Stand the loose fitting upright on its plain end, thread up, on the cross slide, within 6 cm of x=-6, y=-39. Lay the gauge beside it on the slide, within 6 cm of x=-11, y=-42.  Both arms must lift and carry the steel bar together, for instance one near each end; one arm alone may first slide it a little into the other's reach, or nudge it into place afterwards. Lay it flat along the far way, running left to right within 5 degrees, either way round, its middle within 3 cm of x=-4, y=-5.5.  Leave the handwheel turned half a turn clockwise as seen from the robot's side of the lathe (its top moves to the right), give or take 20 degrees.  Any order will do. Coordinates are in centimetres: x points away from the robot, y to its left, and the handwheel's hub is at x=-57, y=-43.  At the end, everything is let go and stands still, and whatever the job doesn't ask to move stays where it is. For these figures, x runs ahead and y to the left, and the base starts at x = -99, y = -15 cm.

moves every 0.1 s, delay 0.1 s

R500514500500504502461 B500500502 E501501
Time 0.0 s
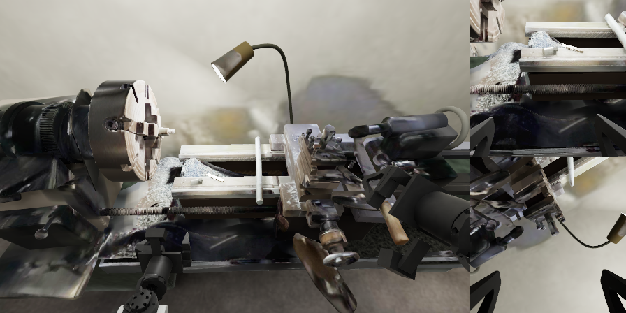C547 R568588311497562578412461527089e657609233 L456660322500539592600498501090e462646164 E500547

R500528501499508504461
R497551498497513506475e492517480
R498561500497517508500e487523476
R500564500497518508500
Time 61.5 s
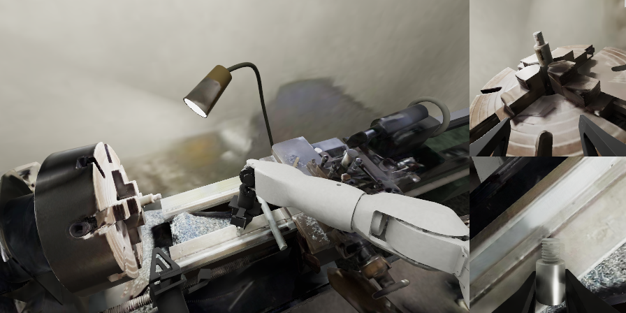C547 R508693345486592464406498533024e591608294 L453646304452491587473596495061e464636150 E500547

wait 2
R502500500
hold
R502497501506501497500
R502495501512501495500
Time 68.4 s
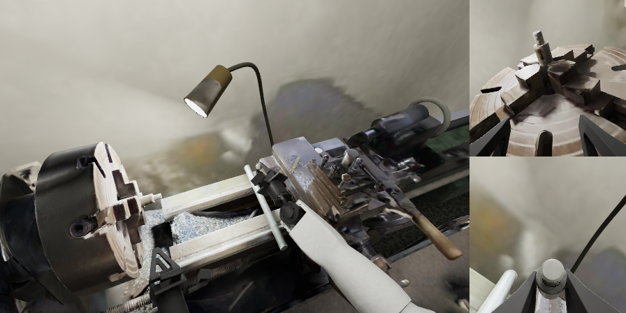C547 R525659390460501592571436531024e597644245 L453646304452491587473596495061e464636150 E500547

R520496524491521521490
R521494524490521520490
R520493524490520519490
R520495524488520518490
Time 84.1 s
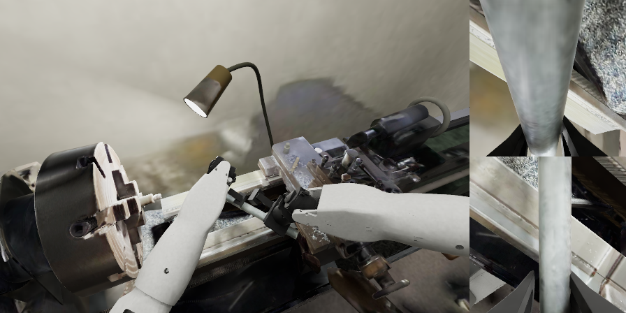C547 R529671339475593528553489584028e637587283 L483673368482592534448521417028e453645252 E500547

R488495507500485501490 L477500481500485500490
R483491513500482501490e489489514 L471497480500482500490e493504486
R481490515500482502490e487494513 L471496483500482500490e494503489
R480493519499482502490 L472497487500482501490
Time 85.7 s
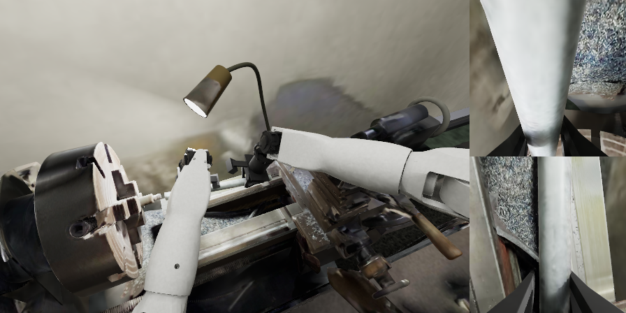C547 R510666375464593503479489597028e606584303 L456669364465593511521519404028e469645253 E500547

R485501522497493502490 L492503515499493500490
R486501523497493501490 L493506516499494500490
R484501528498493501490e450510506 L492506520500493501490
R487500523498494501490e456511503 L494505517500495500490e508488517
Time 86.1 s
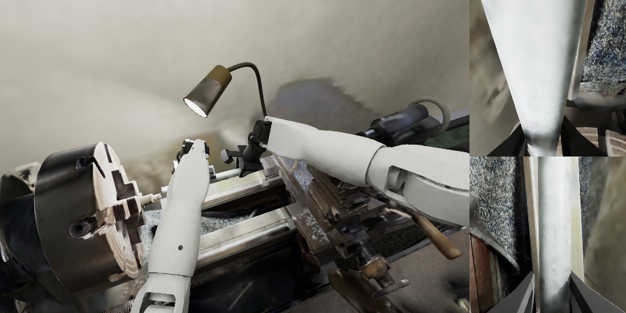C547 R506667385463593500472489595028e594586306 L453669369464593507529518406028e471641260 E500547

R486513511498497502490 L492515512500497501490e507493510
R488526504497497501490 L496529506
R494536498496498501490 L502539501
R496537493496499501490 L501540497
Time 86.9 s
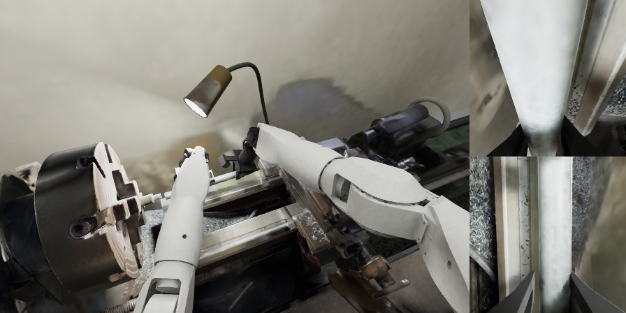C547 R503682395464593498465489593028e570596304 L451685375464593505536518408028e473638265 E500547

R495515493497500502490 L500517498e491501499
R496512492497500501490 L499514496
R496508494 L500512497
R497507495 L500511498
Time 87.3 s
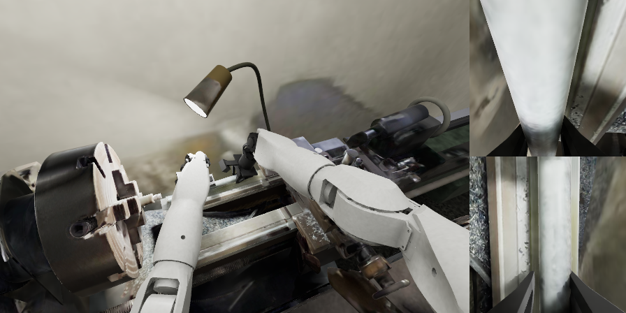C547 R503688394464593497465489593028e564599302 L451691375464593504536518408028e471638265 E500547

R496505494 L500509498
R498506493 L501510497
R498506494 L502510497
R498506494 L502509497e492501497
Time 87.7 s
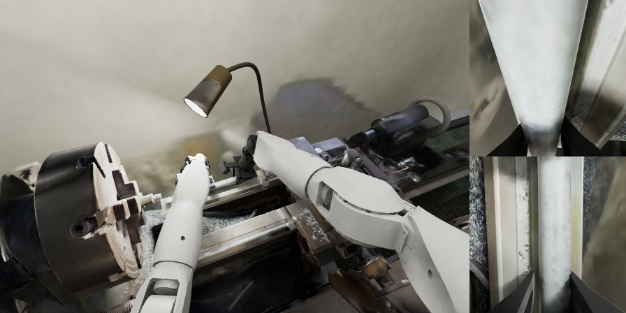C547 R503690394463593498465489593028e562600302 L451693375464593505535518408028e471639264 E500547

R496505493 L502509497e491501497
R498506493 L499510496
R498505493 L499510496
R497504492 L501510496
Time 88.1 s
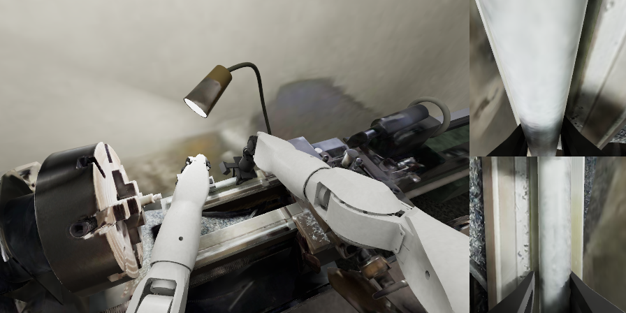C547 R503691394463593498465488593028e561600301 L451693375463593505536519408028e469639264 E500547

R498504492 L502510496
R498504492 L502510496
R498504493 L501508497
R498504493 L501509497
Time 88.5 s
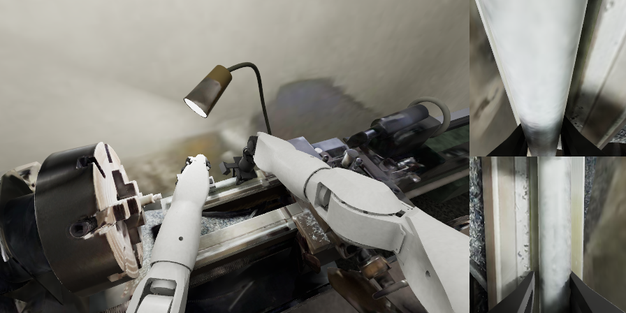C547 R503691394463593498465488593028e561600301 L451693375463593505535519408028e469639264 E500547

R498504493 L501509497
R497504492 L500506499
R497504493 L500506499
R498504493 L500506499
R497504492 L500506499
R498504493 L500506498
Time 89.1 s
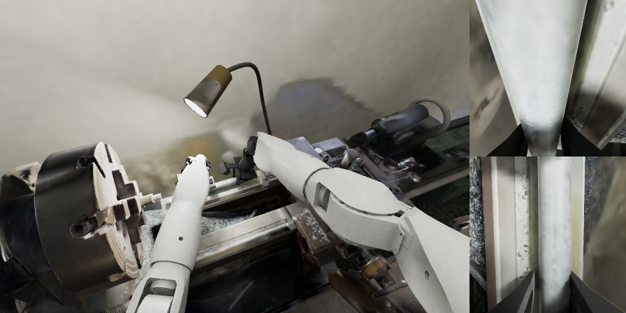C547 R503691394463593498465488593028e561600301 L451693375463593505535519408028e469639264 E500547

R497503492 L500507498
R498504493 L500506499
R498504493 L501506499
R498503492 L501506499
R497503492 L500506499
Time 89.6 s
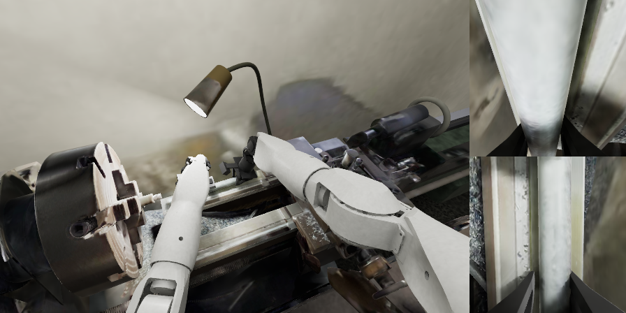C547 R503691394463593498465488593028e561600301 L451693375463593505535519408028e469639264 E500547

R498503492 L500506499
R498503493 L500506499
R498503493 L500506499
R498504493497499501517 L499506499500500501519
R497503493497499501517 L499506499500500501519
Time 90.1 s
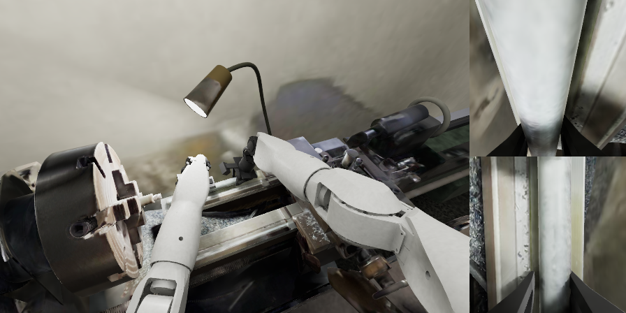C547 R503691394463593498465488593028e561600301 L451693375463593505535519408028e469639264 E500547

R497502492497499500516 L500506499500500500517
R501506490497500499500 L502507492
R502510488496500499500 L502508491
R503512487496499499500 L502508492
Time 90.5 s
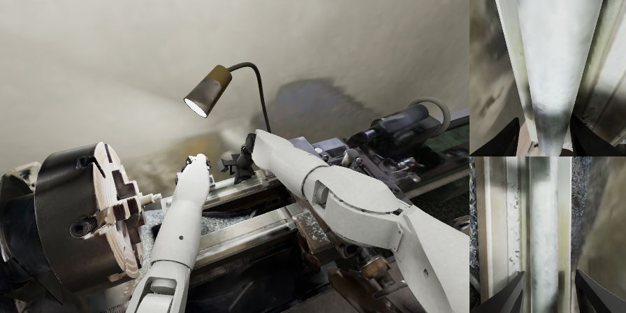C547 R500688395461592499465486593044e560599302 L450693377462592508534522409046e469639265 E500547

R505512487496499499500 L502508492
R505501486496499499500 L503499490
R507489485496500499500 L503490488
R513473486496500498500 L507475487
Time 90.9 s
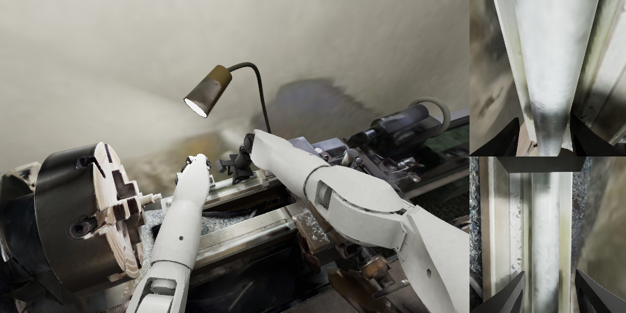C547 R498686394460592499464486592044e563598302 L451692376462592507535521409046e469639264 E500547

R517478490496500498500 L504480491
R518469490496500499500 L506475492
R518463485496500499500 L514470491
R514455479496498499500 L521463492
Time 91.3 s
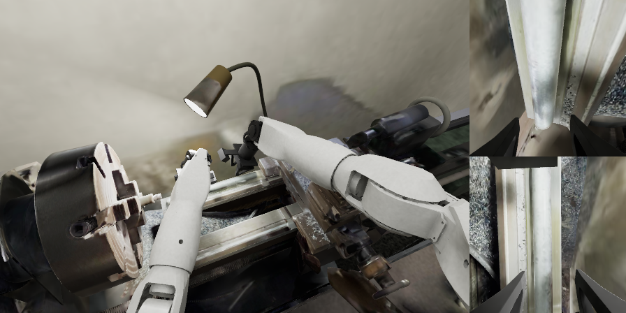C547 R502674395461592500466486593044e577594305 L453684374463593506536520409046e469640263 E500547

R519464487496500498500e533491499 L520472494
R518475489496500499500e523496497 L518478495
R512499487495500499500 L515490495
R507516482494499498500 L515499495
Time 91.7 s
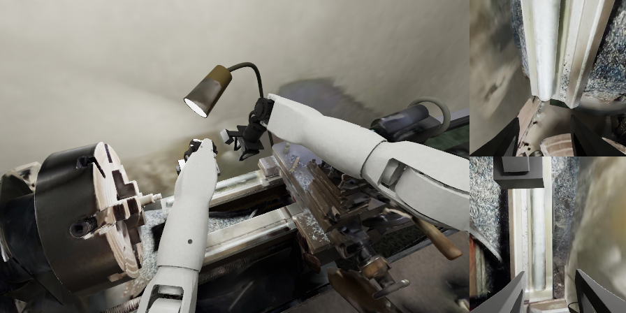C547 R506651394460591502466483593044e591588306 L457670372461592507536522409046e475639263 E500547

R505519485494499498500 L509503495
R503517485494499498500 L500503494
R502516486495499499500 L500503494
R502516486495499499500 L501502496
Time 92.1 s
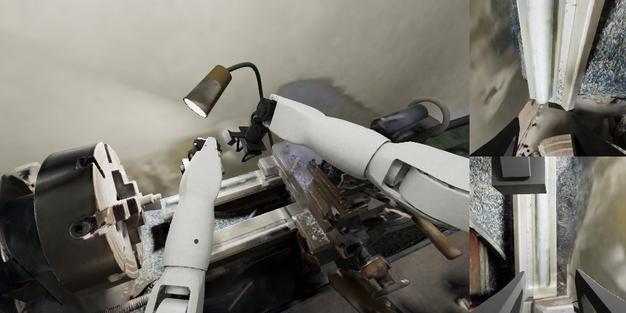C547 R507652393460592501466484593044e592588305 L460670372462592507536521409046e478639263 E500547

R502516486495499498500 L501502497
R503516486494499498500 L502501497
R502515485494499499500 L501501498
R502515486495499499500 L501501498
R502515486495499499500 L501501497
R503515486495499499500 L501501498
R503516486495499498500 L501501498
R502516486495499498500 L501501498
R502515486495499499500 L501501497
R503515486495499499500 L501501498
R503515486495499499500 L501501498
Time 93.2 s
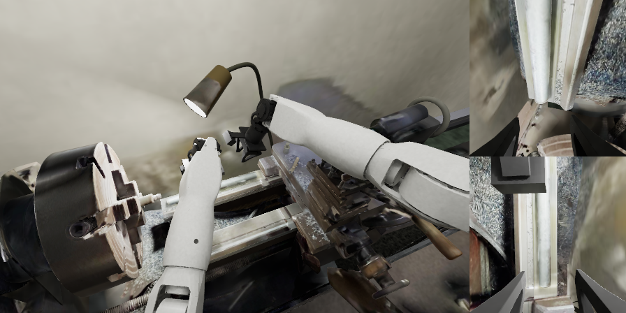C547 R507652393461592501466485593044e592588306 L460670372463593506536520409046e478639263 E500547

R502515486495499499500
R502515486494499499500
R500500500500500500500 L500500500 B500500500
R500500500
R502505495
R502510489495499499500
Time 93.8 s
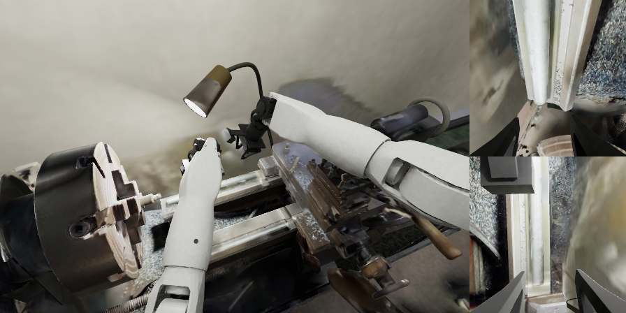C547 R506650395460591504467481592044e592587306 L460670372463593506536520409046e478639263 E500547

R502514487495499499500
R502515487495499499500
R503515487495499499500
R503515487495499498500
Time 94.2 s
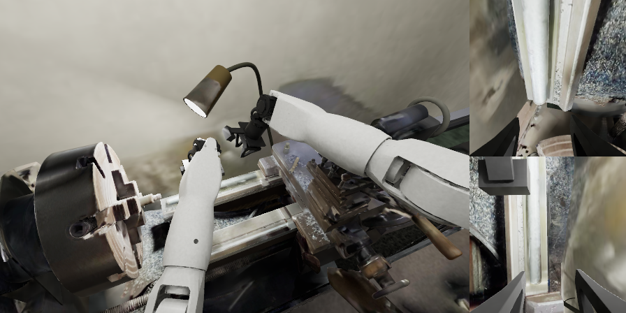C547 R506649396459591505467480592044e592587306 L460670372463593505536520409046e478639263 E500547

R503515487495499498500
R502514487495499499500
R503515487495499499500
R503515487495499499500
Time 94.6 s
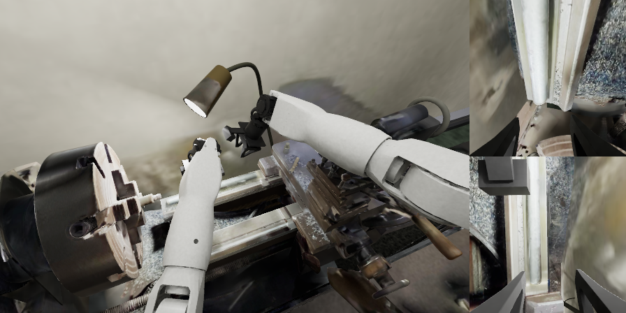C547 R506649396459591505467480592044e592587306 L460670372463593505536519409046e478639263 E500547

R503515487495499499500
R503515487495499498500
R502515487495499498500
R502514487495499499500
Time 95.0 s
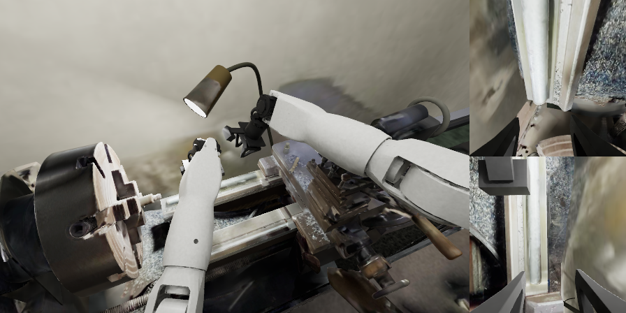C547 R506649396459591505467480592044e592587306 L460670372463593505536519409046e478639263 E500547

R503515487495499499500
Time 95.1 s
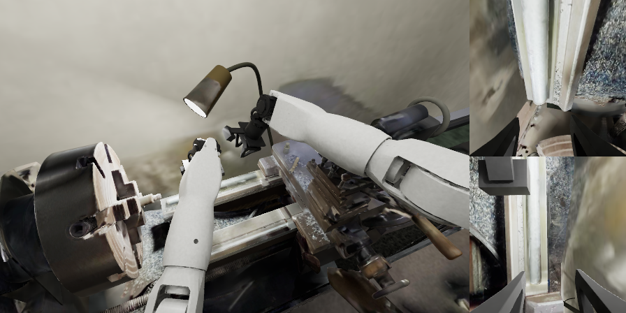C547 R506649396459591505467480592044e592587306 L460670372463593505536519409046e478639263 E500547

done
